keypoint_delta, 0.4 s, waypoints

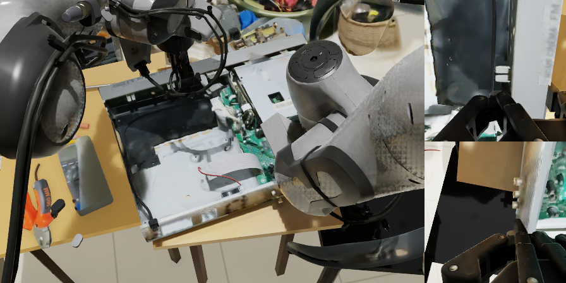R 202 822 439, 29 95 8, -31 1 95, 3. L -102 833 653, -1 100 -1, -33 1 95, 43. Camera 884, -4 86 52, 100 4 0

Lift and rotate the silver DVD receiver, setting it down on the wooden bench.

R484489479492502492501502485 L526481522517499463483501539
